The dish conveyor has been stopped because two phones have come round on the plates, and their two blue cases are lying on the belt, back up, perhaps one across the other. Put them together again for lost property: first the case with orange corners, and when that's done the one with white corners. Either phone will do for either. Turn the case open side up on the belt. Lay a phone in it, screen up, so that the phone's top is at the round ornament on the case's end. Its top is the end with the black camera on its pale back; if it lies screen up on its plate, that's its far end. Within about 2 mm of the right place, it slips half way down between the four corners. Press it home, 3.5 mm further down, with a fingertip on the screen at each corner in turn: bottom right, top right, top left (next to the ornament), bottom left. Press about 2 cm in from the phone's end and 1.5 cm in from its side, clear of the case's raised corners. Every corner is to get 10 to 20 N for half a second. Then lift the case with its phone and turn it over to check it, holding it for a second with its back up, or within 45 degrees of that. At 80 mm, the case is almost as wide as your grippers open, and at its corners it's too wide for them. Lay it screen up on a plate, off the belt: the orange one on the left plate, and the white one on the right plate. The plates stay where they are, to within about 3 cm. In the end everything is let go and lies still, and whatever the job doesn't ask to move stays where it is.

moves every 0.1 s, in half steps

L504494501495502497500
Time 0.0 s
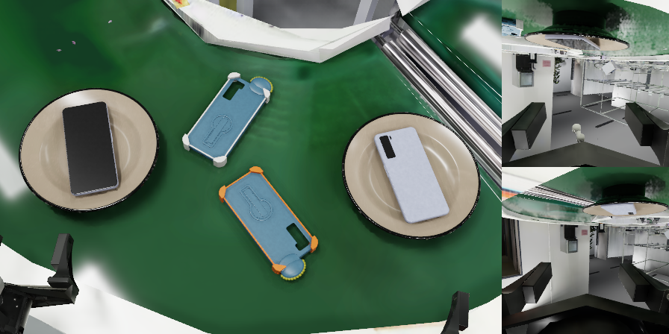C566 R587680283520522596402502520083 L432683305509519598401508508084

L507488503491502493500
L517474508480504485500
L526452512474506475500
L538440523467506470500
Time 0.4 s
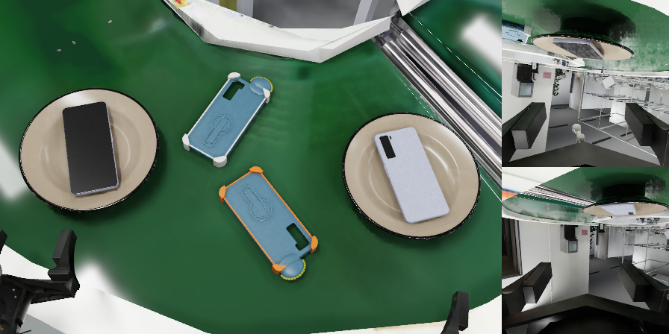C566 R587680283520522596402502520083 L434681306512531594402516508084

L545438530463506469500
L554444539461502469500
L559448544460500472500
L565458547460496475500
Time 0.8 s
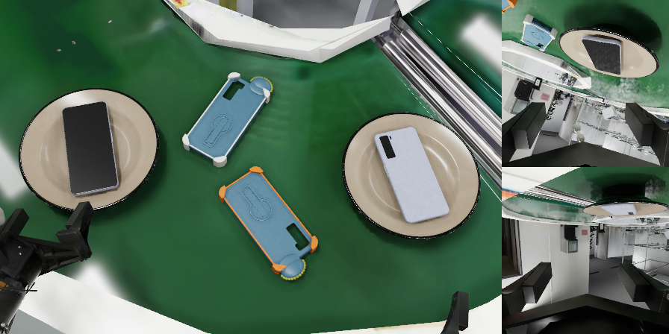C566 R587680283520522596402502520083 L443674312520550584406533503084

L566464551461492481500
L550472539472492488500
L552480537475492492500
L558486538473492494500
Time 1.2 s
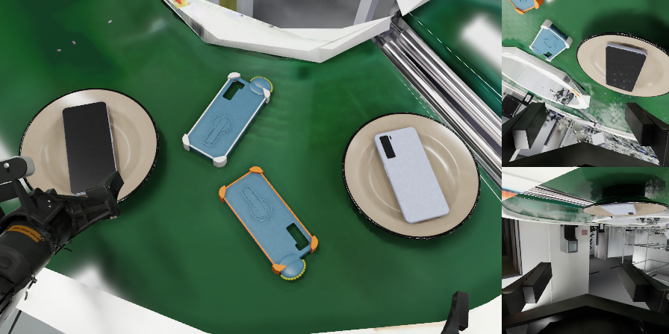C566 R587680283520522596402502520083 L453672319521564574409540492084

L560486540473490494500
L564492537475488496500
L567498533475488498500
L571502532475486498500
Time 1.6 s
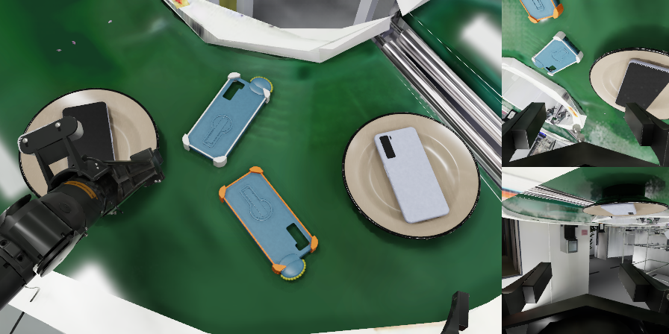C566 R587680283520522596402501520083 L465674326519575563411540479084

L546496522484490500500
L545500516486488502500
L550504513484488502500
L563510515482484503500
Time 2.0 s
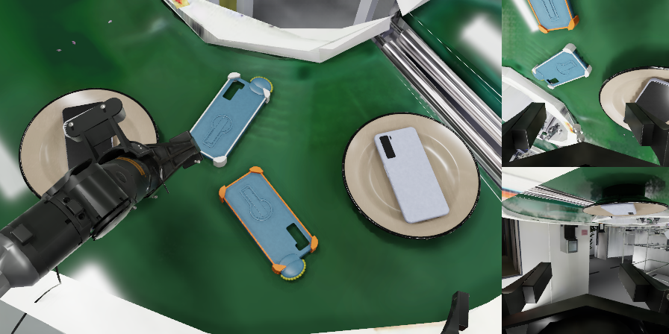C566 R587680283520522596402501520083 L476678330516582555412537469084

L544502510486488504500
L541504506489486506500
L545508504489486508500
L555514502487484508500
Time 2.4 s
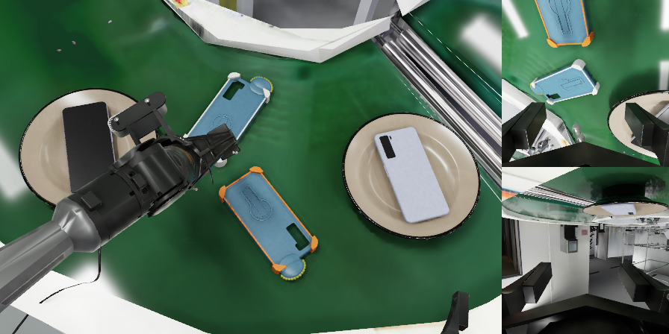C566 R587680283520522596402501520083 L485683333511587549414533462084

L536502499491486507500
L532502495493486507500
L533504491495484509500
L537506491495484509500
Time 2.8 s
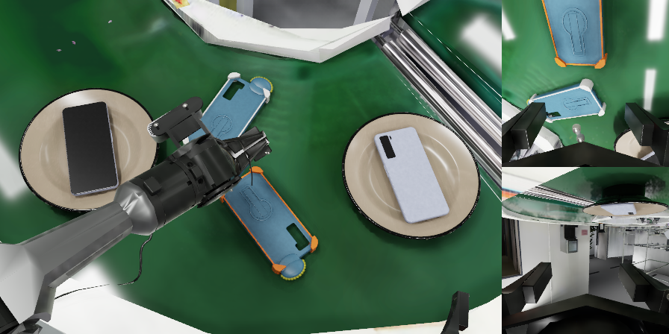C566 R587680283520522596402501520083 L497692334505591542416526453084

L529500490495486509500
L517492490497488508500
L506484489499490508500
L502478488501490508500
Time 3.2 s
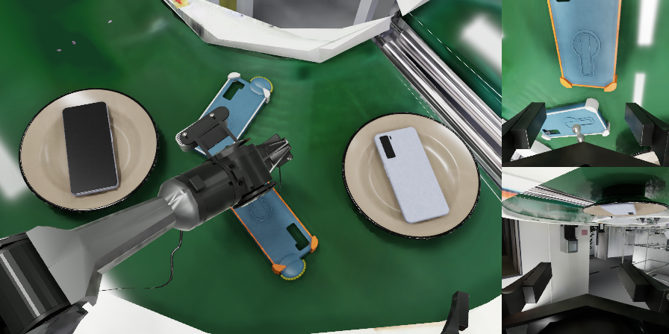C566 R587680283520522596402501520083 L504699333500592538418522448084

L496470488503492508500
L492466489503492508500
L490462489503492508500
L488462490503492508500
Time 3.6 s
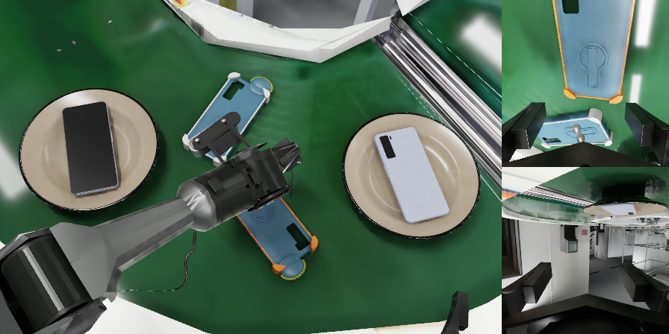C566 R587680283520522596402501520083 L507702333499593537418521446084

L486460490503494506500
L484458490505494505500
L485456492505494505500
L482452490505496505500
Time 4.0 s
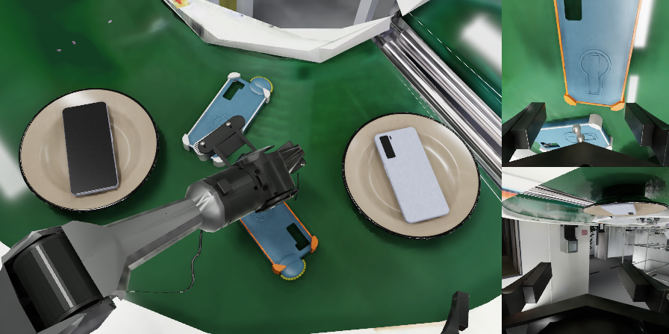C566 R587680283520522596402501520083 L508704332498593536419520444084

L479448493505496505500
L477446491505496505500
L477446491505496505500
L477448491505496505500
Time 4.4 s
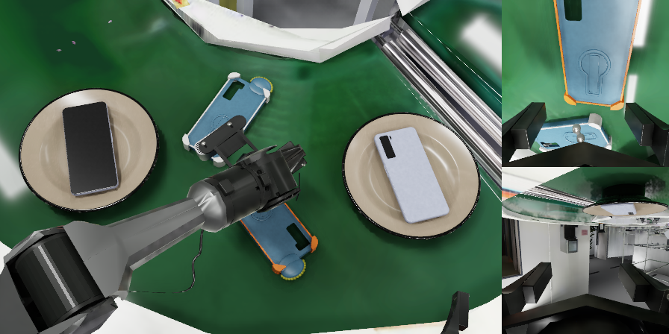C566 R587680283520522596402501520083 L508703332496593537419519444084

L479452493505498503500
L483464496
L488480498
L493494497
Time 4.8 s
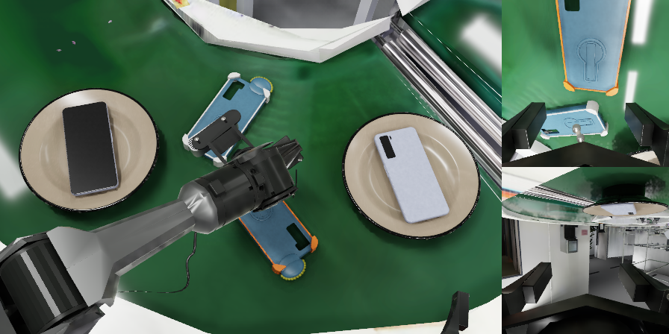C566 R587680283520522596402501520083 L506697332495592538420519444084

hold
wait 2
L498518500500500502500
L498536500499500504500
L496558501
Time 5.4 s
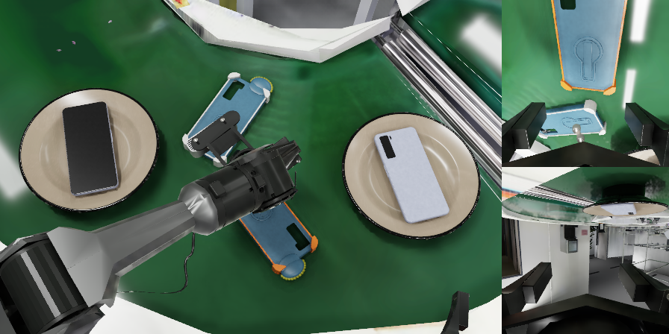C566 R587680283520522596402501520083 L505699331494592538419518444084

L498578498
L498584498
L500578500
L500554500
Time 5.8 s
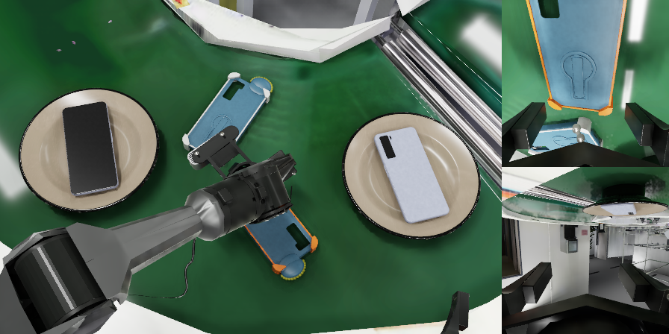C566 R587680283520522596402501520083 L505709331493592538419517444084

L500544500
L500540498
L504534501
L509526505
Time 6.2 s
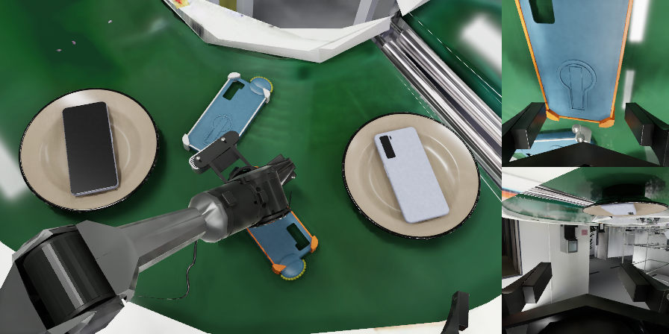C566 R587680283520522596402501520083 L505713332493592538419517444084

L513518506
L518510510498498500500
L513508506
L506512501490498512500
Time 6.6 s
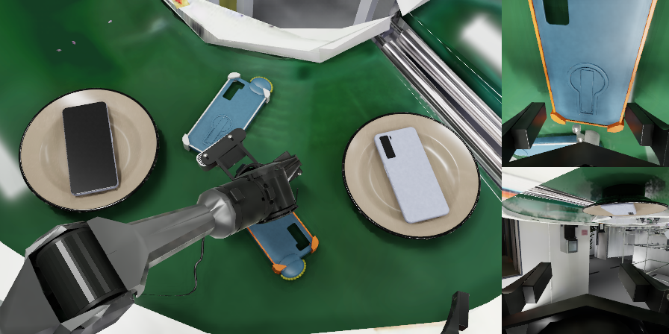C566 R587680283520522596402501520083 L508714334493592539419518443084

L499520496481498523500
L497520494480500527500
L493520491481500523500
L490512489488500514500
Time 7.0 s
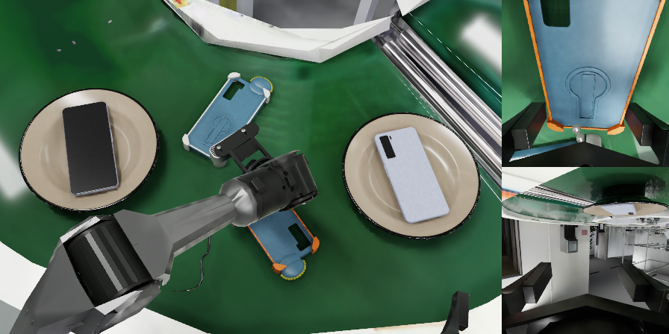C566 R587680283520522596402501520083 L508716334482593532418504443084

L490506487493500507500
L492502489
L493502491
L493502491
L493502491
L493502491
L493502491
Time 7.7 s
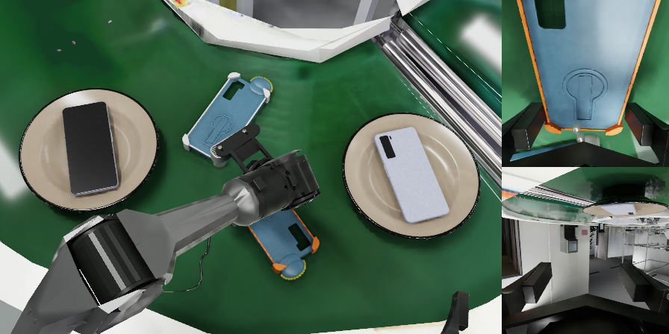C566 R587680283520522596402501520083 L508716334481593531418502443084

L495502493
L495502495
L495502495
L497502496
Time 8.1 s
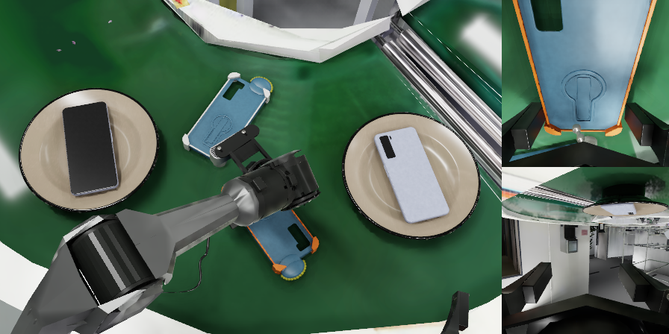C566 R587680283520522596402501520083 L507717333480594529418501443084

hold
hold
hold
R498498500499500504500 L500500500500500500483
R496498503495500511500 L500500500500498500483
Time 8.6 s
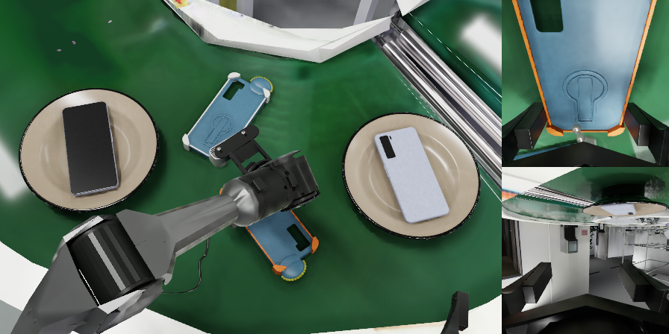C566 R587680283520522595402500520083 L507717333480594529418501443079

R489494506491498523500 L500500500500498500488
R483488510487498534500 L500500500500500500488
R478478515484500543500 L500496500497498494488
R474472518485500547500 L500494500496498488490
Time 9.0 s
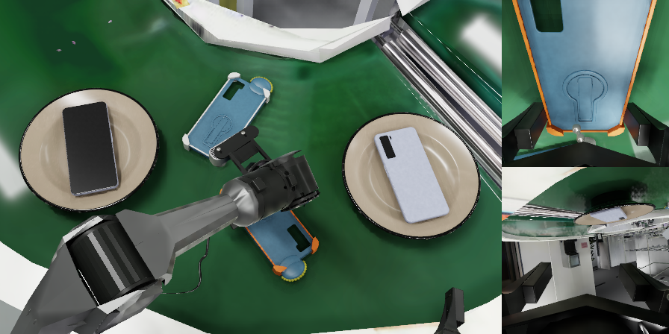C566 R584681284514533593403484520083 L507717332481594528418501442079

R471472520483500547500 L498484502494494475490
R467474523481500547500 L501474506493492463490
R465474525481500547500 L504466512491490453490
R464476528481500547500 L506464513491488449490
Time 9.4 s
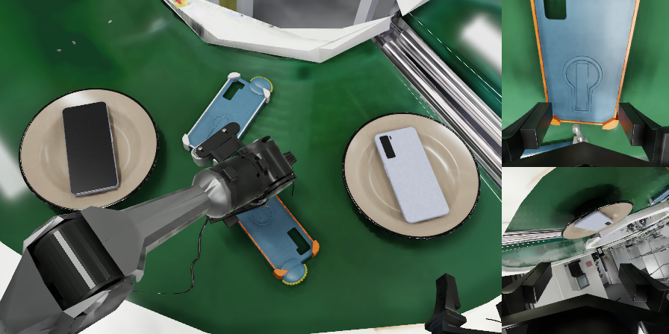C566 R578679286504547588411462524083 L506712331495598521422510438069

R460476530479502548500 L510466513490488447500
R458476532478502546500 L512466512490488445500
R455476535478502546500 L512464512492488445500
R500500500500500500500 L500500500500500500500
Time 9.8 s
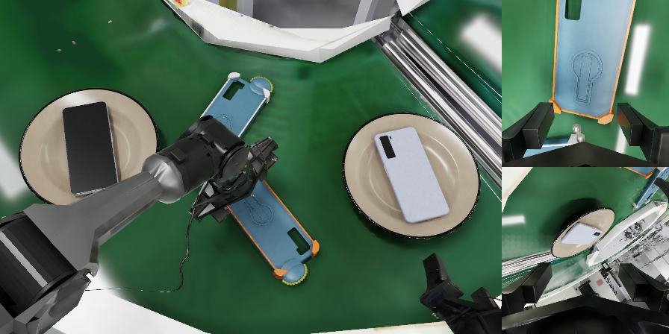C566 R572677290493557582422446531083 L504707330517597515429522433067

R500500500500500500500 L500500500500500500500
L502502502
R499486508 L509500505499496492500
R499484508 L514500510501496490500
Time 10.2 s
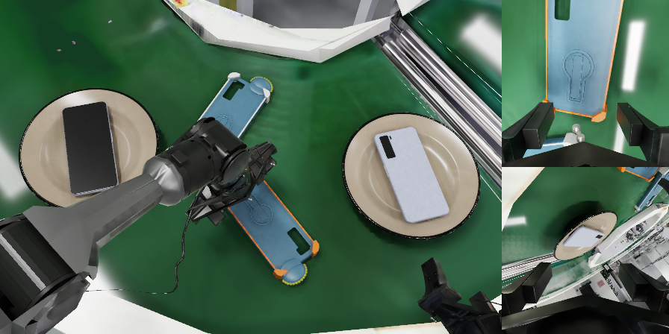C566 R573679289494557582421447531083 L503708329513598514427519434067

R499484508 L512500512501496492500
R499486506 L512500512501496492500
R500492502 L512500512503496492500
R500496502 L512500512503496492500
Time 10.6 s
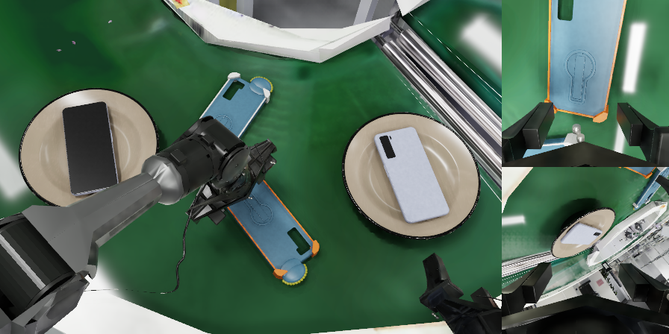C566 R573677290494556582421446531083 L503707329514598514428520433067

L509500509501498494500
L505502505
L502504502
L502504502
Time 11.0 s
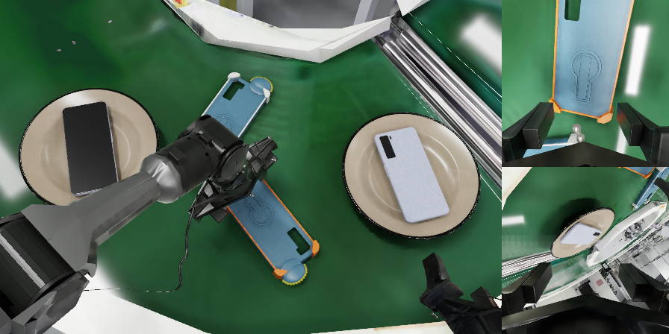C566 R573677290493556582421446530083 L504707330517598514429522433067

hold
hold
hold
hold
hold
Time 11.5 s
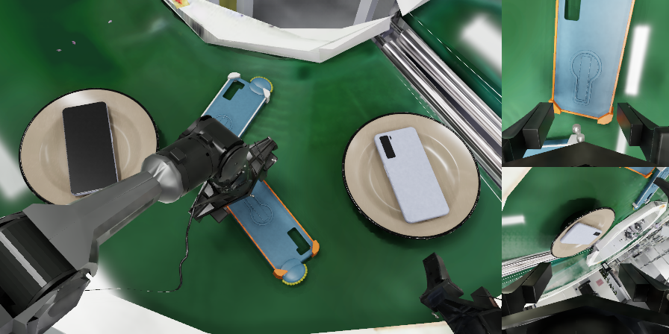C566 R573677290494556582421446530083 L504708330517598514429522433067

L500498500500500500517
L500498500500500500517
L500498500500500500509
hold
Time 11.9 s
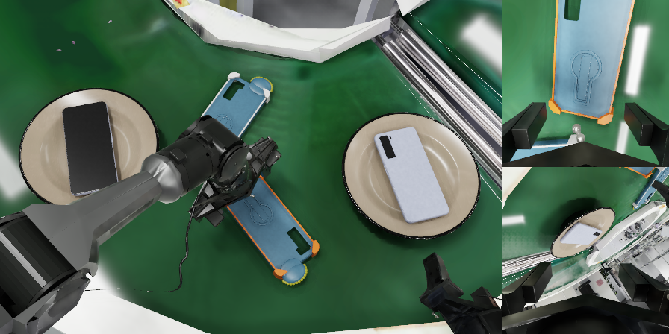C566 R573677290494556582421446530083 L504708330517598514429522433083

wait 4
L502500500505500503500
L504500499509500507500
L506502501521502517500
L512504500530504524500
L512504500523504519500
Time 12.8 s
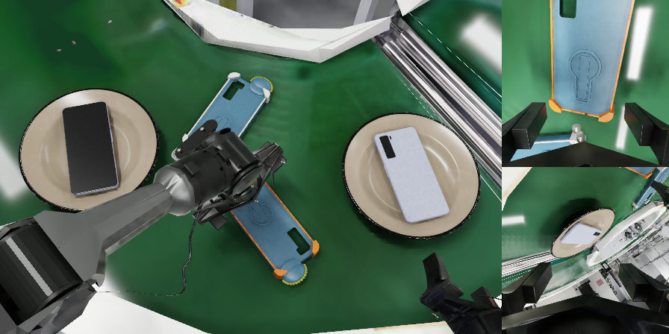C566 R573677290494556582421446530083 L505708330508597523426522436083

L512504502525504519500
L513504504527506522500
L510502503525504521500
L507500503518504516500
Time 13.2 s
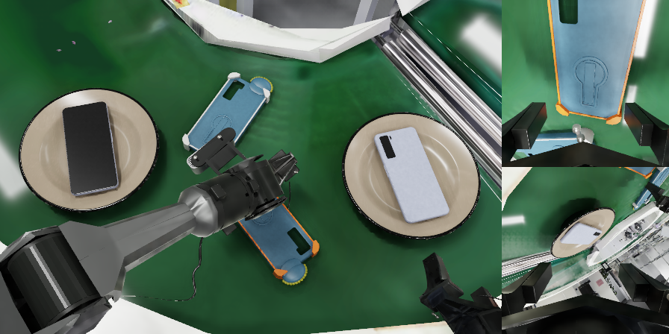C566 R573677290494556582421446530083 L508709330501594535423523441083

L497498505512502510500
L493498505507502507500
L492498503505502507500
L492498501505502507500
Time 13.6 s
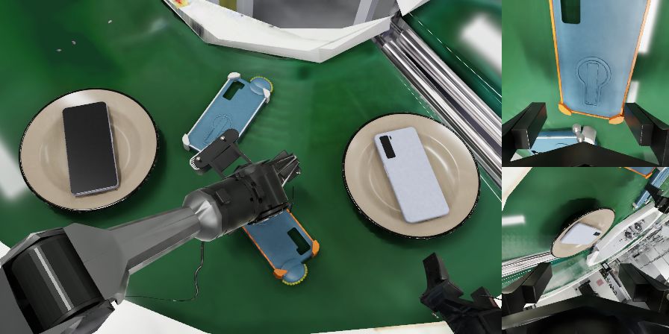C566 R573677290494556582421446530083 L508709331500593537423523441083

L492500501505502507500
L494500501503502506500
L494500499
L496502499
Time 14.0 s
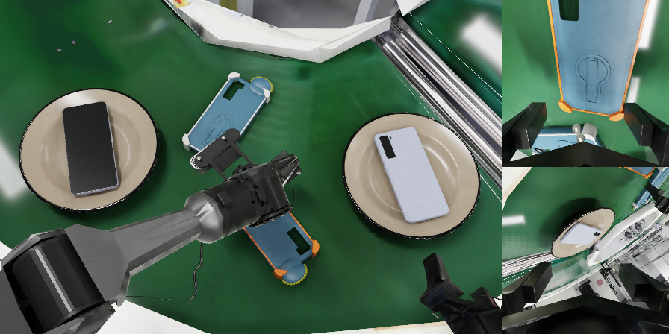C566 R573677290494556582421446530083 L508709331498592539422523442083

hold
hold
hold
L491514493499500506500
L482526488498502512500
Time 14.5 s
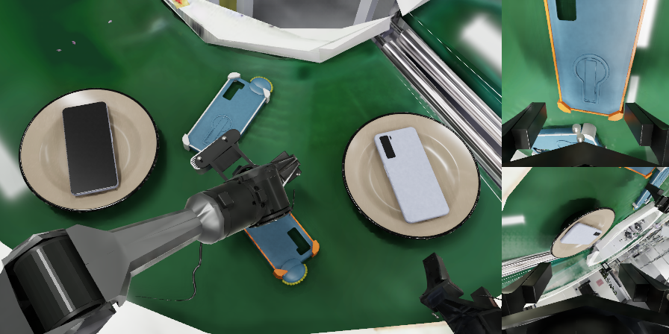C566 R573677290494556582421446530083 L507709331497592539421521443083

L484534488497500510500
L489536494499500506500
L500524502
L509512509
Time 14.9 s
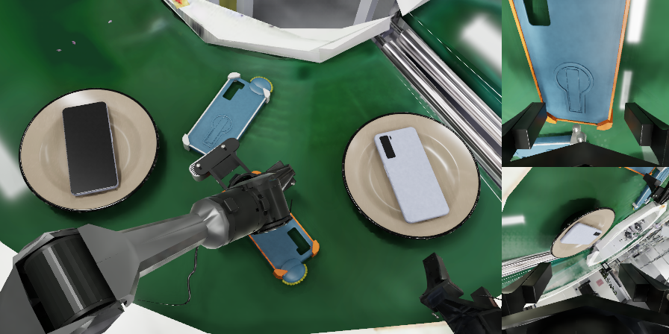C566 R573677290494556582421446530083 L505714329492592537420516443083

L516504510
L520496513500500498500
L516500510491500509500
L509506507485498520500
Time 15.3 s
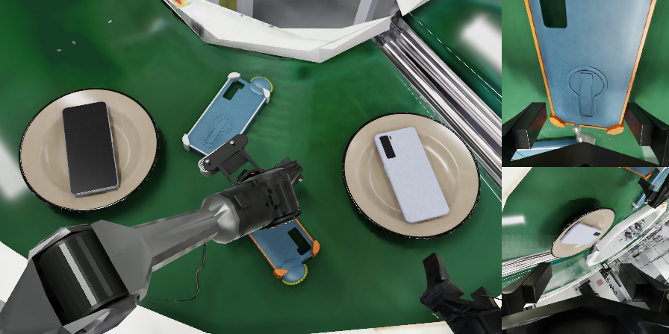C566 R573677290494556582421446530083 L508715332490593536419514442083

L500510500481498523500
L495508497483498521500
L493504495490500512500
L489500494495498505500
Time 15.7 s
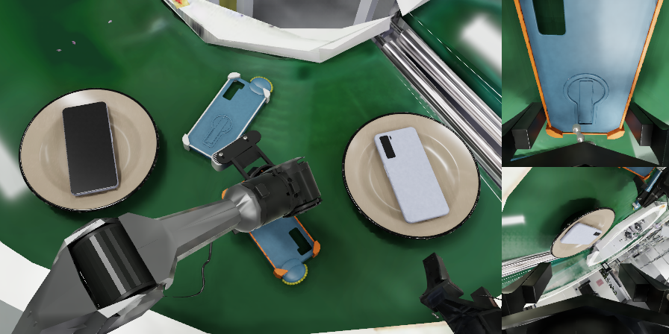C566 R573677290494556582421446530083 L508717331481593530418502442083

L491496493
L491496495
L491496495
L493494495
L493494495
L493494497
L493494497
L496494499
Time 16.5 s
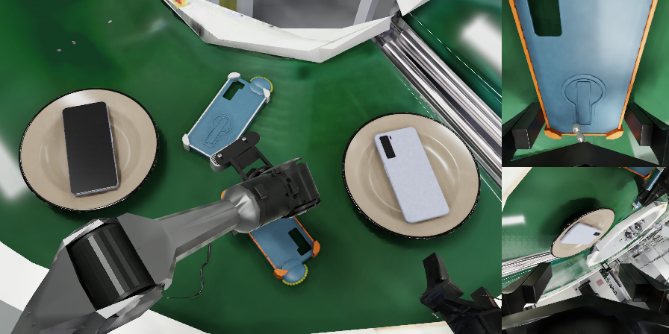C566 R573677290494556582421446530083 L508717331481594529419501442083

L498496498
hold
hold
hold
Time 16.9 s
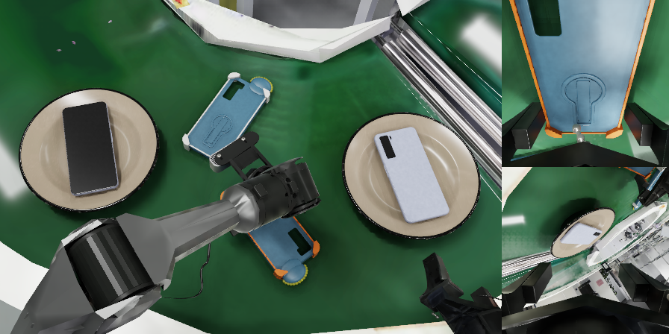C566 R573677290494556582421446530083 L507717331480594529419501442083

hold
L500500500500500500484
L500500500500500500484
L500500500500500500488
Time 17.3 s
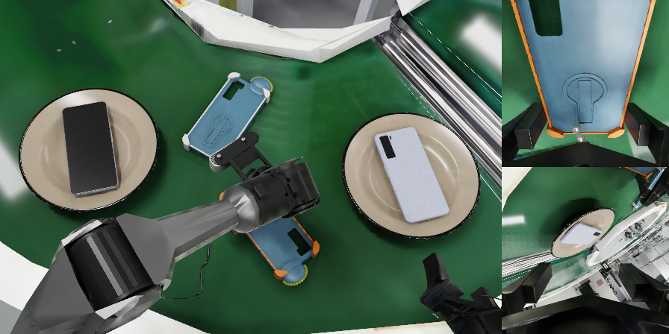C566 R573677290494556582421446530083 L507717330480594529419501442079

L500500500500502500488
L500500500500500500488
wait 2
R494498503497500505500 L500496500497500496490
R489498506495500509500 L500492500497498490490
R476494514487502522500 L500484502493496477490
R465492521483502533500 L501476506493492463490
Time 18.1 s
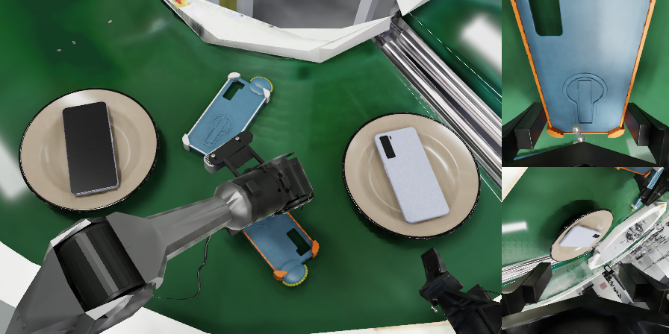C566 R571677292491559580425443534083 L506715329485596525420503440079

R453490527478504542500 L505468509491492453490
R448490530474504544500 L507466509491490449490
R442490531472504544500 L511464508490490447490
R438490531472504544500 L516464510490490445490
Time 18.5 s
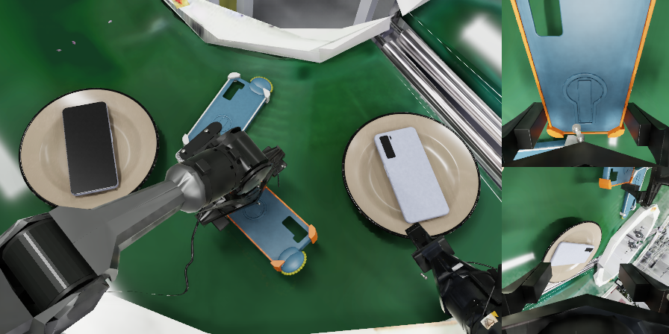C566 R563674298479567571441433545083 L504710329507598517427517434079

R436490530472504546500 L518464510492490445490
R434490530472504546500 L520464511492488443490
R430490530470502547500 L520462513492486443490
R428490531470502547500 L520460515492484443490
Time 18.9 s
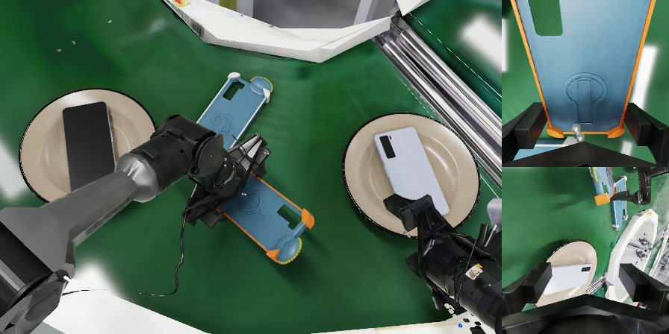C566 R554674305465571561460430559083 L504705329531594510437529428079

R425490529468502547500 L519458518492482443490
R421486528470502547500 L519456519492482443490
R419484528469500549500 L519454521492480443490
R417482526469500549500 L518454524492480443490
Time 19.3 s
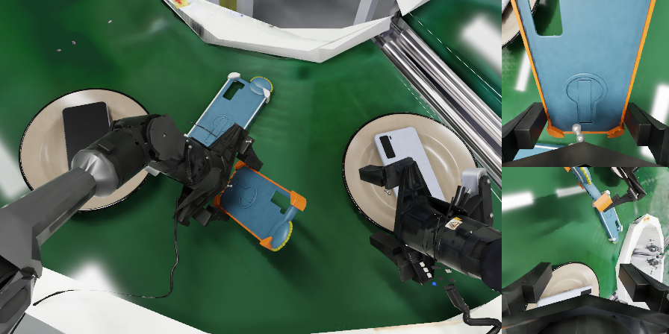C566 R546674313453571553476432570083 L504700328552585506448538423079

R415480526469500549500 L516452524489478441490
R413478525469498549500 L514452524489478441490
R410476523467498551500 L513450522487478441490
R410472521469498551500 L513448518485480441490
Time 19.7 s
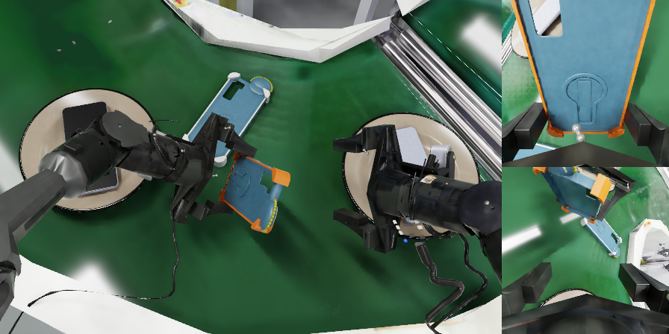C566 R535675324439567543497443582083 L504693330575566509468547417079

R429468500477496540500 L514460516487484455490
R430464492483496537500 L514462514486486460490
R429462484487496534500 L514464514487486464490
R425458485489496534500 L514464512486488462490
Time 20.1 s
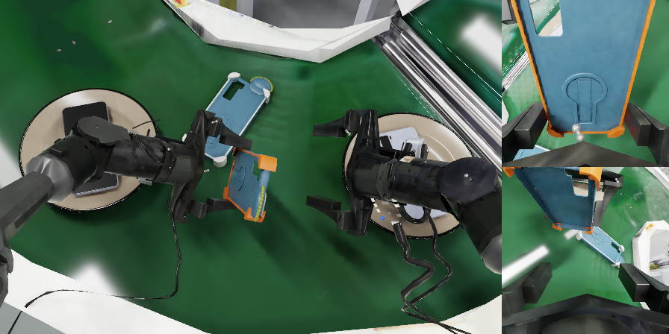C566 R527677329432562540507452587083 L504690330583554510480548414079

R431456482490496532500 L514464512487488466490
R447454479494496525500 L512470512488490471490
R454452474497496523500 L512472512488490471490
R455452470499496520500 L512472512487492469490
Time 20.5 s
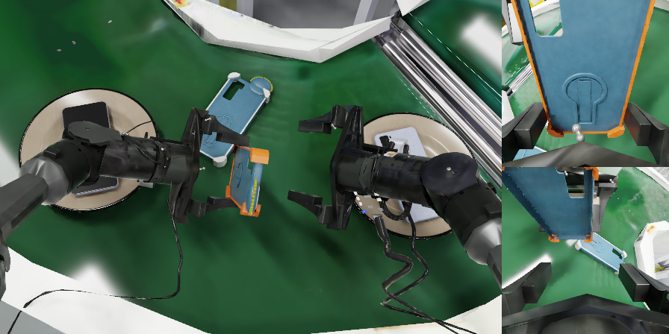C566 R523678331430560540513456589083 L504688331587548511485547413079

R453452468499496520500 L512470512487492469490
R455452466499494520500 L512472512487492469490
R457454466499494520500 L512474512486490472490
R458454464499494518500 L512476512486492472490
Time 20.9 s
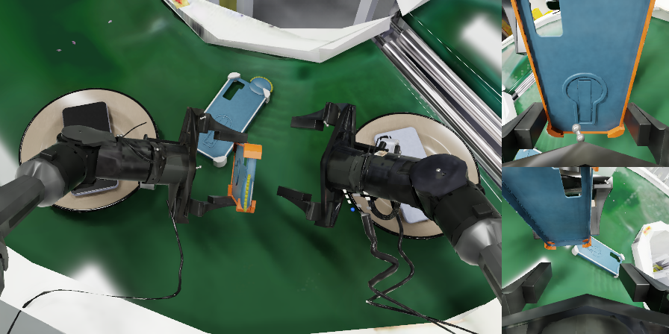C566 R519677333430557542518456588083 L504686331590541512490547412079

R462456463498492516500 L512476512486492474490
R468456462498492516500 L510474513488492473490
R472456462500490516500 L510478513488492475490
R474456461500490514500 L510480515489494479490
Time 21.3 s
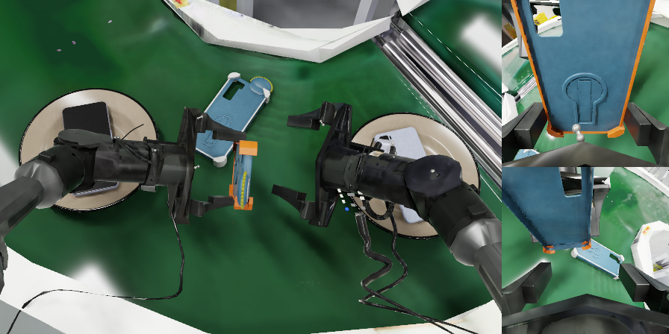C566 R518677333430556543520457588083 L504685331592538513493546411079

R474456459500490514500 L512480514489494481490
R474458459500488514500 L512480514489494481490
R478460463500490512500 L512480512491494481490
R482468470501490510500 L512480514491494481490
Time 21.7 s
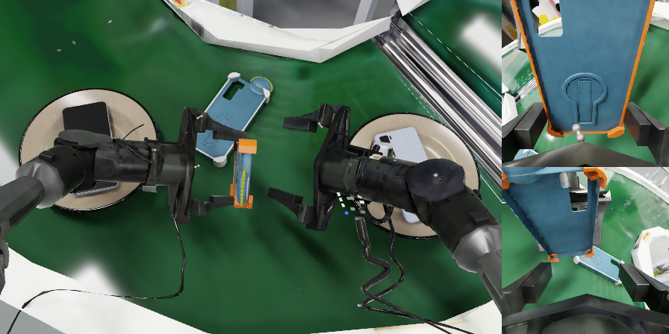C566 R516673330427553542520458588083 L504685331592536513495545411079

R489480479501492506500 L510482513493494483490
R494492489 L506484511496496488490
R497500496 L503488508499498492490
L503492504
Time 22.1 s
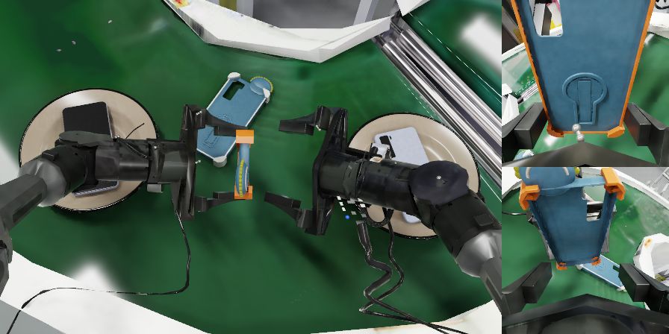C566 R514671328424552540518458589083 L505683332594532514499542409079

L502494502
L501494504
L501496504
L500496502
